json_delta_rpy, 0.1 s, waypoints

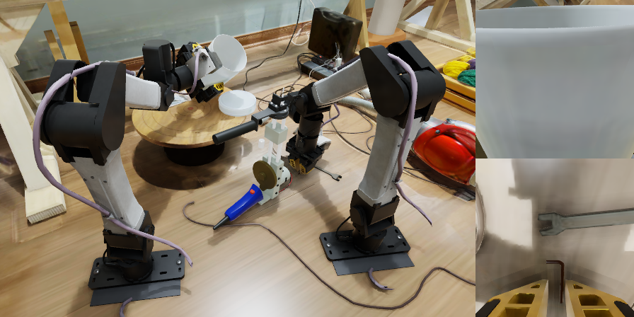R 259 -182 12, -1 1 -100, -80 -61 0, 11. L 429 64 262, 68 -73 -10, -57 -43 -71, 92. Camera -339 86 615, 74 -10 -67, -13 -99 0

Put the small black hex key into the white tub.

{"right": {"position": {"x": -2.9, "y": -2.1, "z": -5.9}, "rotation": {"roll": -0.5, "pitch": 0.8, "yaw": 0.4}, "grip": 0.00}, "left": {"position": {"x": -0.3, "y": 0.3, "z": -0.3}, "rotation": {"roll": -0.3, "pitch": -0.1, "yaw": 0.4}, "grip": 0.93}}
